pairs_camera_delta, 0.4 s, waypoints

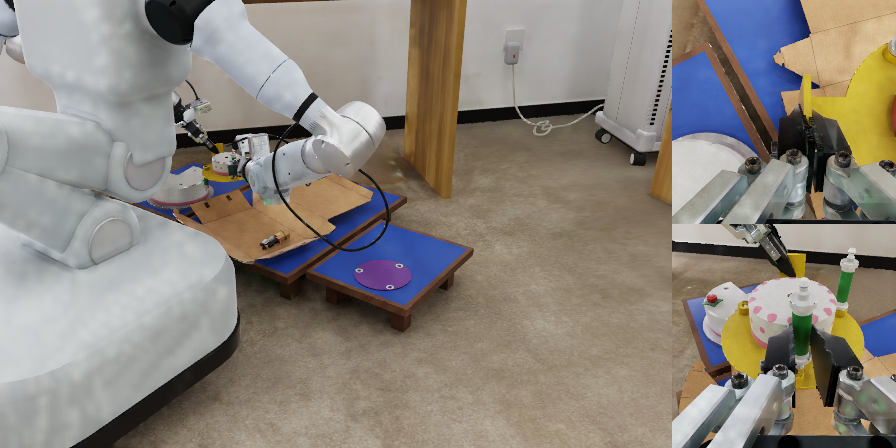R -256 -155 1743, -40 -19 90, 91 -19 37, 11. L -326 -199 1882, 56 58 59, 42 42 -80, 4. Camera 959, 0 -89 -46

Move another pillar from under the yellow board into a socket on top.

R: position x=-3 y=+5 z=+0 rotation rx=-0.9 ry=+0.0 rz=-0.3 grip=-11 | L: position x=+0 y=+0 z=+0 rotation rx=+0.0 ry=-0.1 rz=+0.0 grip=-4
